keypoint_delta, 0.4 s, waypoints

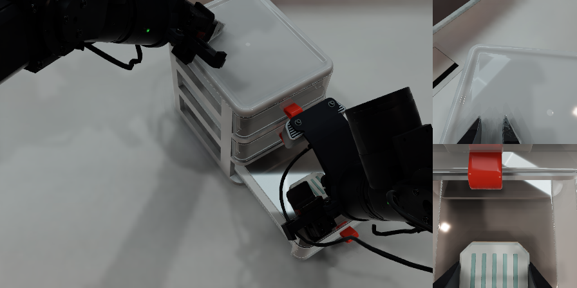R 122 565 306, -30 83 46, 84 1 54, 54. L -7 434 458, 61 58 54, 66 0 -75, 13. Camera 601, 0 83 55, 100 0 0

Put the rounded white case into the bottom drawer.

R498504501485497494509497512 L499510498500509489494510496
